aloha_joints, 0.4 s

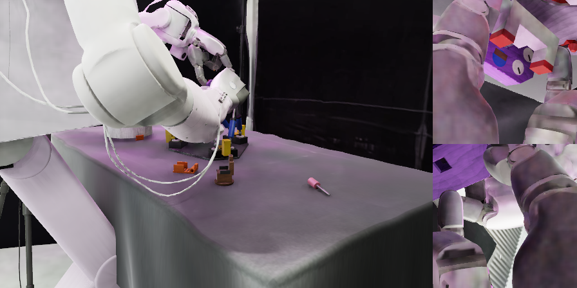R joints 3 -46 54 109 -95 -39 18, 380 -78 195, 41 90 -16, -88 33 -35, 28, tips -50 -78 196, -47 -113 195, -27 -78 95, -8 -80 90, 11 -87 79. L joints 64 -35 26 108 -104 39 -25, 421 -18 196, -5 -19 -98, 94 -34 1, 39, tips -53 71 195, -53 123 196, -30 81 94, -8 84 90, 10 90 79. Camera -225 -891 267, 58 78 -22, 80 -60 0
[1.115, -0.618, 0.459, 1.891, -1.812, 0.688, -0.441, 0.41, -0.053, 0.071, 0.195, -0.053, 0.123, 0.196, -0.030, 0.081, 0.094, -0.008, 0.084, 0.090, 0.010, 0.090, 0.079, 0.059, -0.799, 0.943, 1.902, -1.654, -0.675, 0.318, 0.30, -0.050, -0.078, 0.196, -0.047, -0.113, 0.195, -0.027, -0.078, 0.095, -0.008, -0.080, 0.090, 0.011, -0.087, 0.079]

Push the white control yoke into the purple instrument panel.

[1.115, -0.618, 0.459, 1.891, -1.812, 0.688, -0.441, 0.00, -0.053, 0.071, 0.195, -0.053, 0.123, 0.196, -0.030, 0.081, 0.094, -0.008, 0.084, 0.090, 0.010, 0.090, 0.079, 0.085, -0.765, 0.922, 1.881, -1.681, -0.671, 0.302, 0.32, -0.050, -0.079, 0.196, -0.047, -0.113, 0.195, -0.027, -0.078, 0.095, -0.008, -0.080, 0.090, 0.011, -0.087, 0.079]
